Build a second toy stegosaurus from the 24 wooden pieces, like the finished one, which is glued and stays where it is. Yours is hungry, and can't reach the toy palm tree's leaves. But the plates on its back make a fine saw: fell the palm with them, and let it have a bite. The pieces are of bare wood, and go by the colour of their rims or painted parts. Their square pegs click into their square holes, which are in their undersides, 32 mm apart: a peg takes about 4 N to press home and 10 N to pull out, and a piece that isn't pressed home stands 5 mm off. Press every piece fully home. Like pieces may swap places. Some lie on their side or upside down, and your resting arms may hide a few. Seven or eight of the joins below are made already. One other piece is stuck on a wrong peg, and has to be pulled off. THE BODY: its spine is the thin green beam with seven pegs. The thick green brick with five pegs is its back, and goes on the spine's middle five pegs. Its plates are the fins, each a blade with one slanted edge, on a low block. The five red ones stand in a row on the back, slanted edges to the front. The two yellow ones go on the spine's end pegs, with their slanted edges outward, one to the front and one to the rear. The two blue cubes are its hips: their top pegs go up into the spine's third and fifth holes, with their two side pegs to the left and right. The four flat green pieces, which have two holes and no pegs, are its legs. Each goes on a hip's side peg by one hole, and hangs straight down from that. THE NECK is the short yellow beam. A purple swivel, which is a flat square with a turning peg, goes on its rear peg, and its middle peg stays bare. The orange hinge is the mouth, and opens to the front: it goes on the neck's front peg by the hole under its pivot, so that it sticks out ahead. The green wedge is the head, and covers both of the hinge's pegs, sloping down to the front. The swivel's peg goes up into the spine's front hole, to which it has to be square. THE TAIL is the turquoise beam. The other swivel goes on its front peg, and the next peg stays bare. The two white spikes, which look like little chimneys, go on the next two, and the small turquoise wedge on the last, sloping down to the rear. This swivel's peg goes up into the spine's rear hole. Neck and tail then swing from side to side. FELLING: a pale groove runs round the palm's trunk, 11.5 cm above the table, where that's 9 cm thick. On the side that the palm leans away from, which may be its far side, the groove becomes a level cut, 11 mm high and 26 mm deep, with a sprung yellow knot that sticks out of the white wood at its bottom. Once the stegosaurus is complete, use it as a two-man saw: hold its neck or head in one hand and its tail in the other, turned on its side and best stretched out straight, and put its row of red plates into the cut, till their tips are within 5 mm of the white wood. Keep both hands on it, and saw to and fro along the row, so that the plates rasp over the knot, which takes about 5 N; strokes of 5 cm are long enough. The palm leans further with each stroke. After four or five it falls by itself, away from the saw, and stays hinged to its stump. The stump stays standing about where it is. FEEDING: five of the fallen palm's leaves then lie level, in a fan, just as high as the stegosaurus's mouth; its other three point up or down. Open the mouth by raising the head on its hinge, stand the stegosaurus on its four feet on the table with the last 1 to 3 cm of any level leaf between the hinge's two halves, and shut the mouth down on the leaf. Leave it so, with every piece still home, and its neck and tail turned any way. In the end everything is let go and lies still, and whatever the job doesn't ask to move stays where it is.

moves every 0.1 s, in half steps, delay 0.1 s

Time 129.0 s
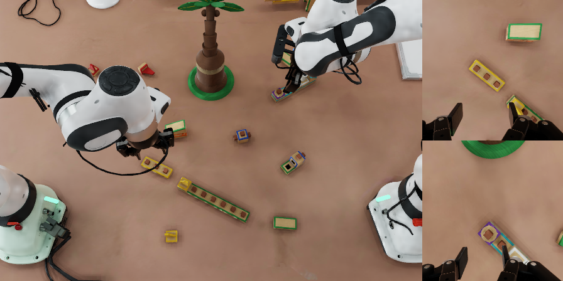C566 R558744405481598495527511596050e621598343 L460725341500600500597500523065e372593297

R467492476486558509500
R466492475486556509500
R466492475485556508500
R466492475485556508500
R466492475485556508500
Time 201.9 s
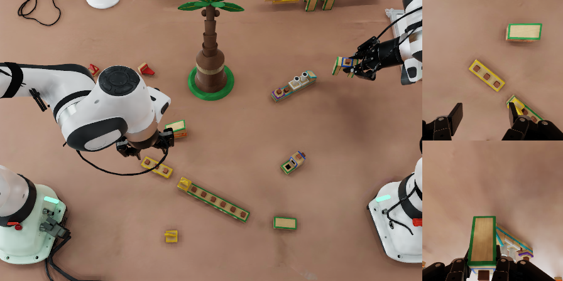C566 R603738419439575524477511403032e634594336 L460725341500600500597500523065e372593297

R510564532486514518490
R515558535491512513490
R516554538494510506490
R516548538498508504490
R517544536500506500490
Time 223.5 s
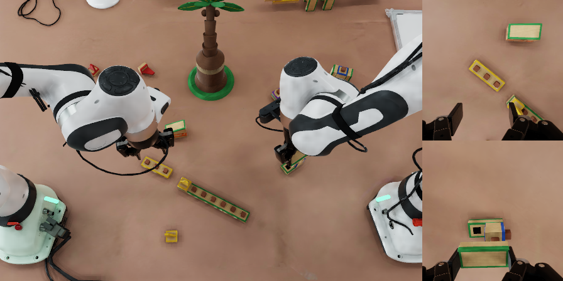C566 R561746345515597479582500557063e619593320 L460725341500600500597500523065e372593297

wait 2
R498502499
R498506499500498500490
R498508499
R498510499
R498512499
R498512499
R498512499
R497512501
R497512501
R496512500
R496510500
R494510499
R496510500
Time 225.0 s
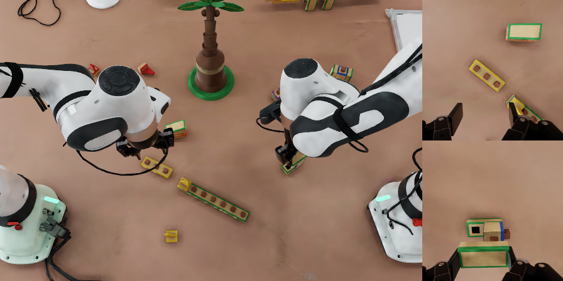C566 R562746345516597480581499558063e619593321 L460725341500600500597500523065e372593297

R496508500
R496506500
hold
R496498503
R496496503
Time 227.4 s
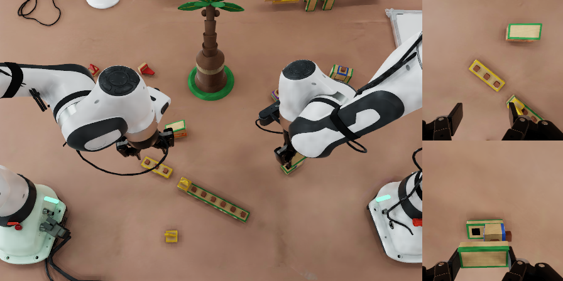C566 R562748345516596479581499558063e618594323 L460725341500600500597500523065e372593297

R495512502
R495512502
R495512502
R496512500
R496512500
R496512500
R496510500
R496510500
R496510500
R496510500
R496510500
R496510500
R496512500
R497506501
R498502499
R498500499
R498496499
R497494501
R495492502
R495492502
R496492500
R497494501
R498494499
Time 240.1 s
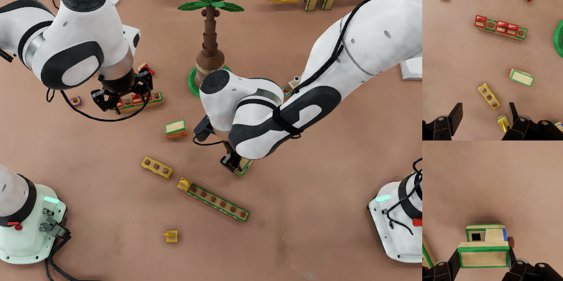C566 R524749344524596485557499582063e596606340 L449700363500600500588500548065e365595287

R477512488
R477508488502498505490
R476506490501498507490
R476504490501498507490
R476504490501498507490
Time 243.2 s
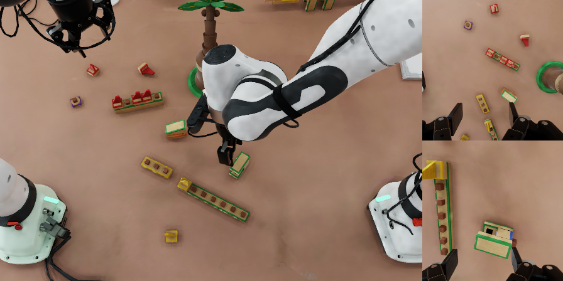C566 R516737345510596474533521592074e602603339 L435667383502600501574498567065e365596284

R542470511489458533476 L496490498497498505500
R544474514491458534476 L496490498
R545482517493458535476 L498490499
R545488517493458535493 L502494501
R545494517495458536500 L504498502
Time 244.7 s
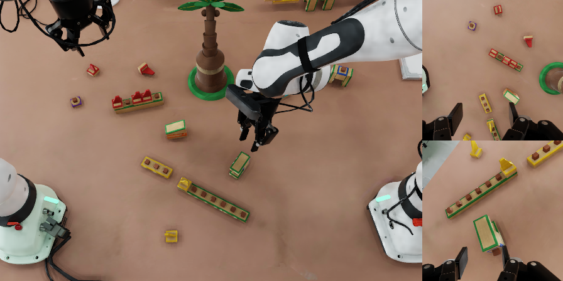C566 R525739352473582450440526575050e613599342 L434665383500600499573501568065e366596285

R509532496499468540500
R506526497499476531500
R506522497500480530500
R503520495500480530500
R503518495502480530500
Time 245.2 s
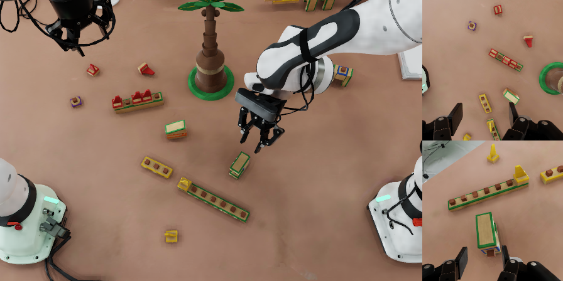C566 R526743353466576445425514565050e614602348 L434665383500600499573501568065e366596285

R503518495503482529500
R502516496501484528500
R503512495501488519500
R500506496501492512500
R498502495501496507500
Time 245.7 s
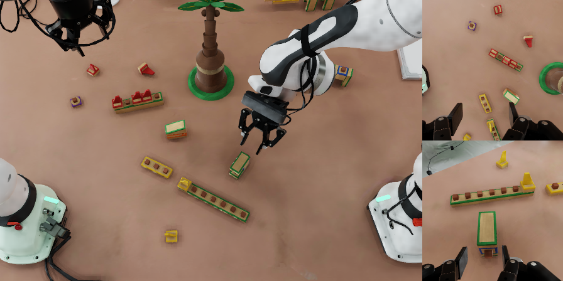C566 R527746353462571442418503557050e615605354 L434665383500600499573501568065e366596285

R497498496502498505500
R497496496
hold
hold
R504500497
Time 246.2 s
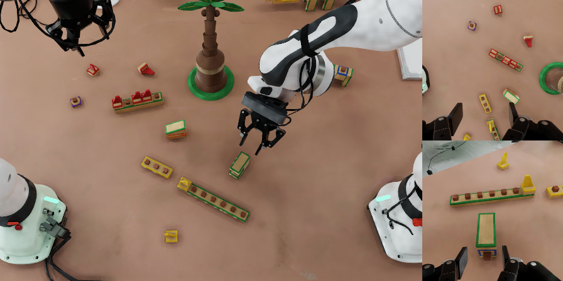C566 R526745352461571441417501556050e615605355 L434665383500600499573501568065e366596285

R505502498
R506504497
R506504497
R504502497
hold
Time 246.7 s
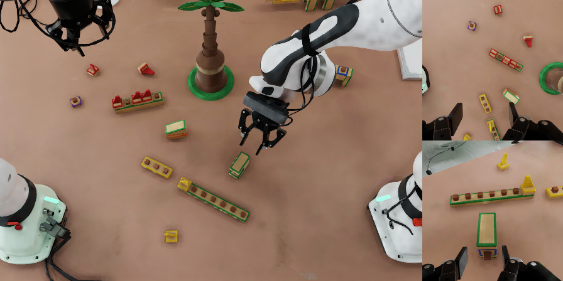C566 R527746352460571442417500556050e616605355 L434665383500600499573501568065e366596285

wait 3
R494508494
R489518490
R483528480
R480536474
R477536470
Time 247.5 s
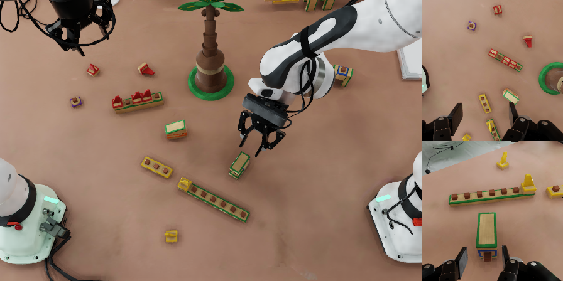C566 R526747351460571442418500557050e615606356 L435665383500600500573500568065e366596285

R478532473
R480526478
R482518486
R482514491
R481512492
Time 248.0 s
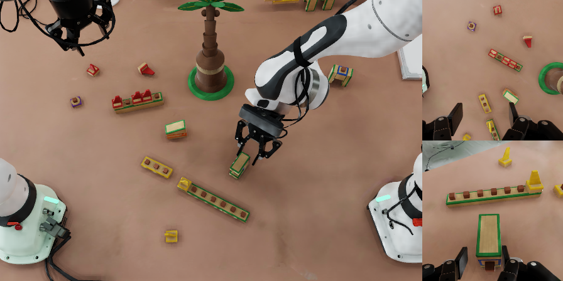C566 R524753347460571442417500556050e613610360 L435665383500600500573500568065e366596285

R480514491
R480510491
R480510491
R480508494
R483506498
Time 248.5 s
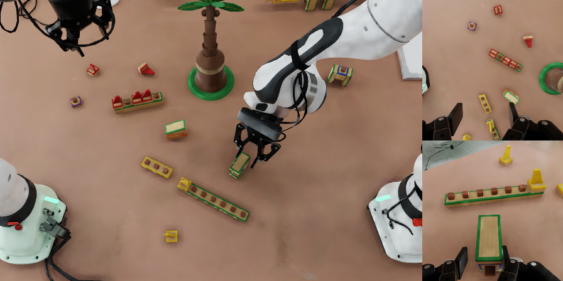C566 R523754345460571442417500556050e612611362 L434665383500600500573500568065e366596285

R485504499
R485504499
R487504500
R488504501
R493504501
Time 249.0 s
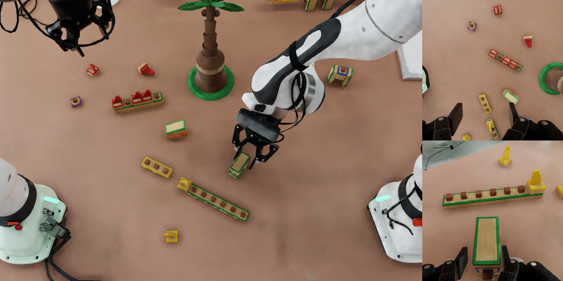C566 R522755344460571442417500556050e611612362 L434665383500600500573500568065e366596285

R496504503
R501502503
R503502504
hold
hold
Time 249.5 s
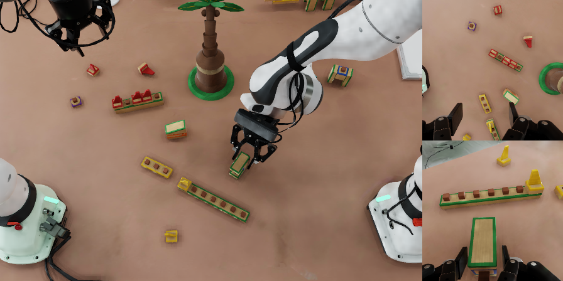C566 R521755345460571442417500556050e611612363 L434665383500600500573500568065e366596285

hold
hold
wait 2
R501498498500500500460
R501498498500500500460
R501498498500500500460
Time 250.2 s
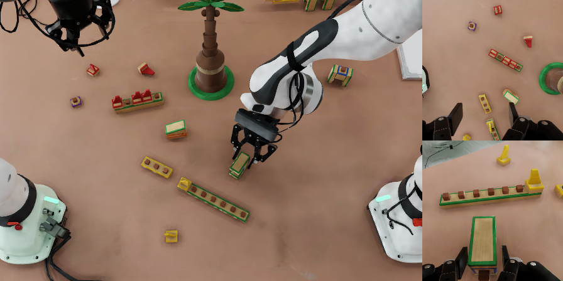C566 R521755345460571442417500556033e611612363 L434665383500600500573500568065e366596285

R501498498500500500468
R501498498500500500468
R501498498500500500468
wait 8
R503486499
R502474501
R504458502500502491490
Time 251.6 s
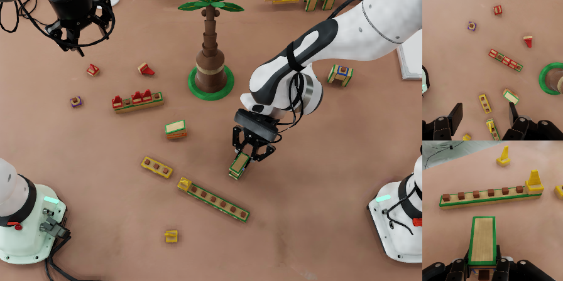C566 R521755345460571442417500556032e611612362 L434665383500600500573500568065e366596285

R507442504499506484490
R510440507501512469490
R511442508503514456490
R514452507506516446490
R514458507508516443490
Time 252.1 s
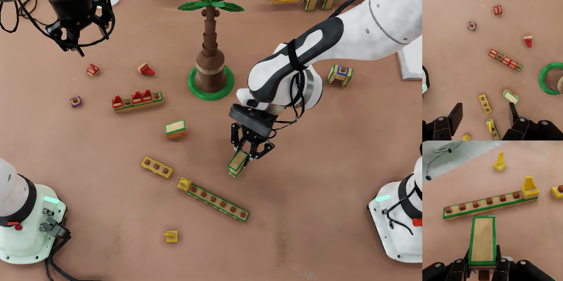C566 R520747344467574442423514562032e610607354 L434665383500600500573500568065e366596285

R514460512509518444490
R515462515508520446490
R515464519510522447490
R516466522510522447490
R516466522513522446490
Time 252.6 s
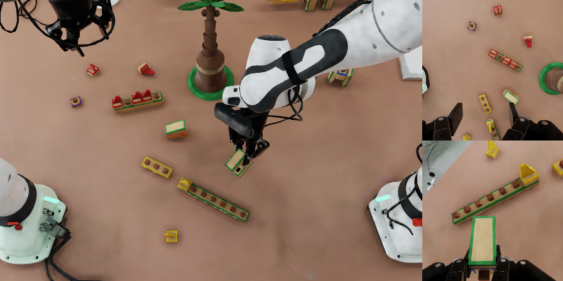C566 R521741343486583447439535571032e608603345 L434665383500600500573500568065e366596285

R516466522515522447490
R515466524516522448490
R515464524519522447490
R516466526519524447490
R518468530521524448490
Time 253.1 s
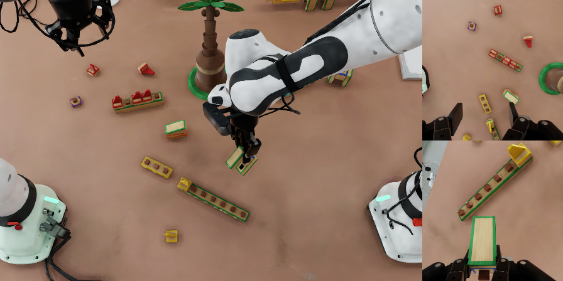C566 R522736342507588452462547580032e605602342 L434665383500600500573500568065e366596285

R517488532523524449490
R517508532523524449490
R512526529524524450490
R506540528524524450490
R501546528524524450490
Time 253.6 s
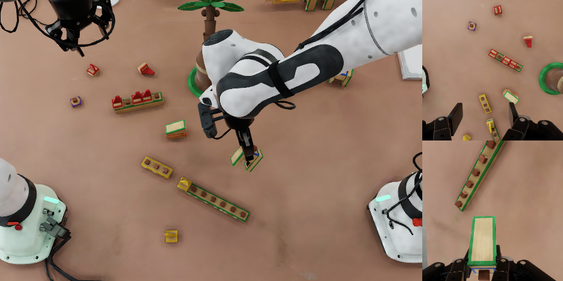C566 R525734343526588460488544589032e600605341 L434665383500600500573500568065e366596285

R500548530524524450490
R499546531527524449490
R498546533529522450490
R498544533532522452490
R496544534534520452490
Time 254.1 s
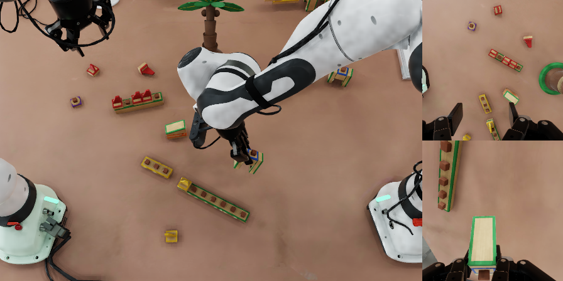C566 R526739342543583465510534594032e591612344 L434665383500600500573500568065e366596285

R497542535537520452490
R497542535537520452490
R497544535537518456490
R497546537535514460490
R497538537528508472490
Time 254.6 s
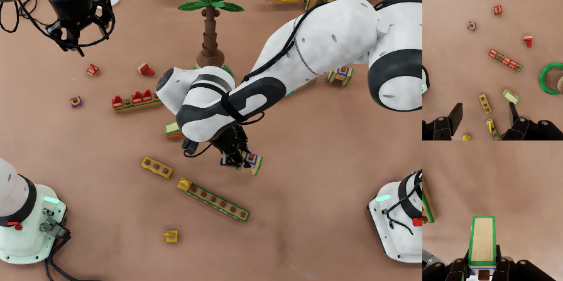C566 R527744342560574471528513595032e580622345 L434665383500600500573500568065e366596285

R497534537521504482490
R498530538515502488490
R502526539514500491490
R505524539514500491490
R504526536513500493490
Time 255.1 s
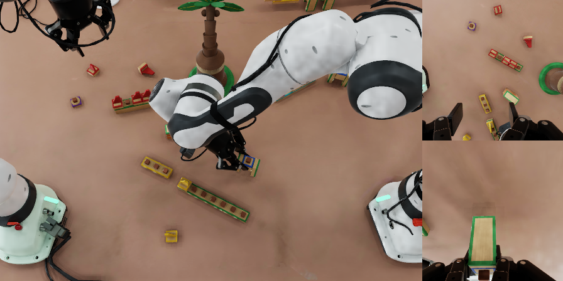C566 R526749342565571473532507595032e575628345 L434665383500600500573500568065e366596285

R505528534513500493490
R503526533513498493490
R502526535514498494490
R500522534514498496490
R500520534514500496490
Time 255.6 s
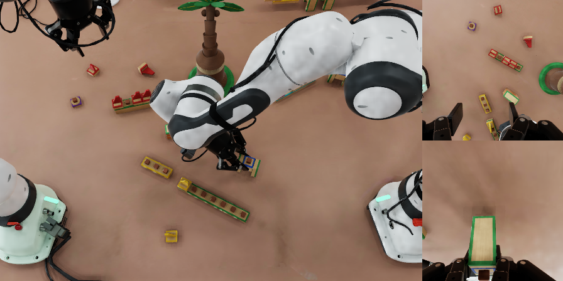C566 R526750343566570473532506594032e574630346 L434665383500600500573500568065e366596285

R500518534514500496490
R500518534514500496490
R499516527511500497490
R498512517506500497490
R498508508
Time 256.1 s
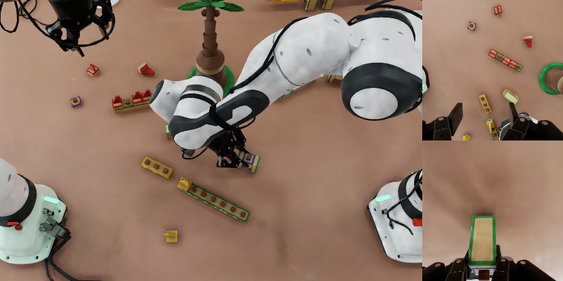C566 R526752346567571476532501595032e573631346 L434665383500600500573500568065e366596285

hold
hold
hold
hold
hold
R502500501500500500514 L501492507500506500485
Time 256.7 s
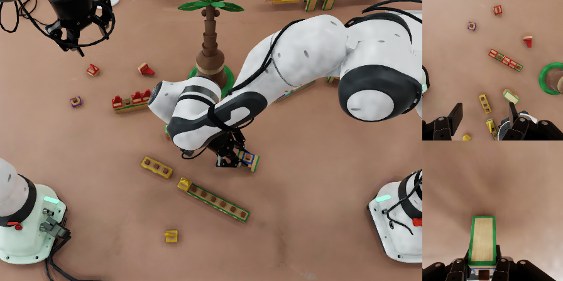C566 R526753347567570477532500595032e572632346 L434665383500600500573500568065e366596285

R502500501500500500510 L502486513500514500485
R494492503500500500510 L506496531500530500486
R486484504500500500506 L511508547500542500500
R469466508 L514530555499550502500
R459448510 L515550558498554504500
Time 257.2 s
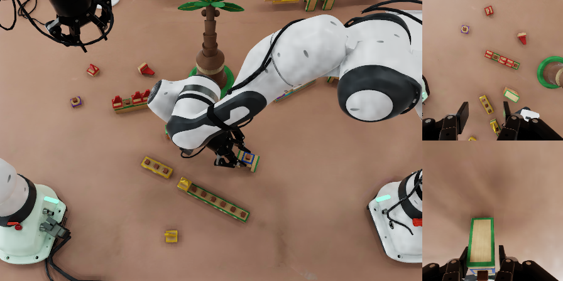C566 R525752348567571477532500595042e572632346 L435665385502600501582498558050e366596286

R463426510504500509500 L515564553497556505500
R473414508509502518500 L513572548497556505500
R503402508515506528500 L511574540499556506500
R528392508517508536500 L507572533500554504500
R545406501515508531500 L505554525500542504500
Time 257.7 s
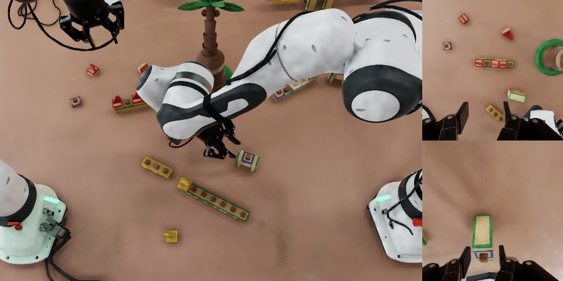C566 R517743352561577481533498594042e575628344 L437676392502600500596498527050e367593295

R574412501514510533500 L502552522500540504500
R590422500514512534500 L501554523500544504500
R582444494509512530500 L500546521503536504500
R596448494510512532500 L500552521501538503500
R603452498512512538500 L500558521500542504500
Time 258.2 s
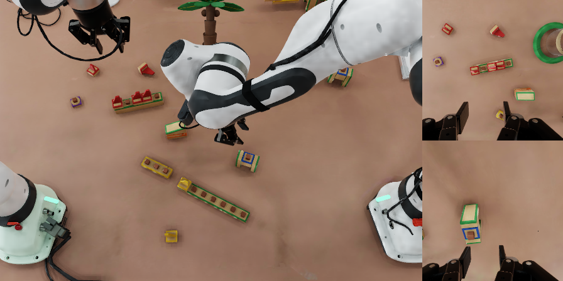C566 R523730357544589488538494592042e592608338 L438686395502600500600498503050e368592299

R590464493508510531500 L501548519500536504500
R604466496509510534500 L501556519500538504500
R612468498512510538500 L503560520500542504500
R597476497510508532500 L501550519500536504500
R609482499511510535500 L501556519500540504500
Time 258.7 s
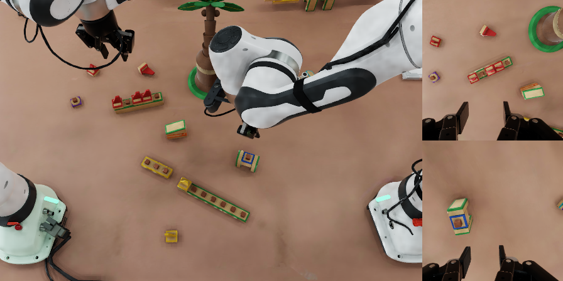C566 R536725360523597493545495589042e612596326 L438696396502600500597498477050e369592304

R614488499513510539500 L501560519501542503500
R596492499512510533500 L501550516501536503500
R590500498510508528500 L501558516500540504500
R577506495508508527500 L501564516500546504500
R556506493505506521500 L501572516501552503500
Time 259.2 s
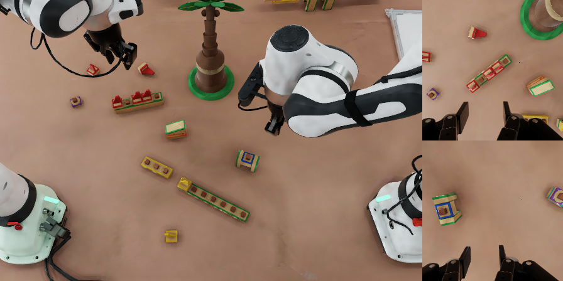C566 R547725361508600498549498587042e627592314 L438704397502600500590499457050e371591308

R544504494504504514500 L501580516501554503500
R533498493503504508500 L501582516500556504500
R523494494501502507500 L501582516500556504500
R522494493501502507500 L501582514500556504500
R522494493501502507500 L501582514500556504500
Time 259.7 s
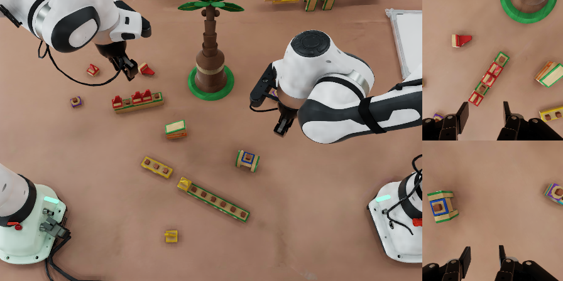C566 R550726361503600500550499586042e632591310 L438717398501600500571499430050e374591315

R521492495 L501582512501556503500
R518490500 L501578512501554503500
R511490501 L501560512501540503500
R504492502 L501552512500534504500
L501544512501530503500
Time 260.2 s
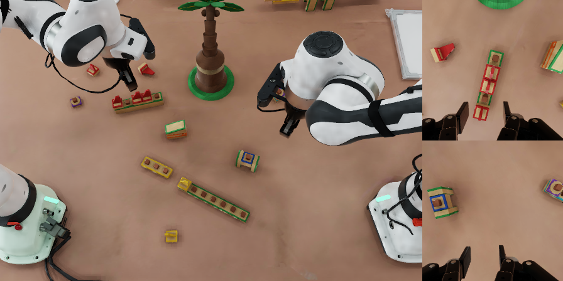C566 R554725360500600500551500586042e635592307 L438729399501600500547500412050e378592324

R496502500 L502540510501530503500
R494504499 L500538509499526502500
R494506499 L500534509499522502500
R494506499 L500532509499520502500
R494506499 L500530509501518503500
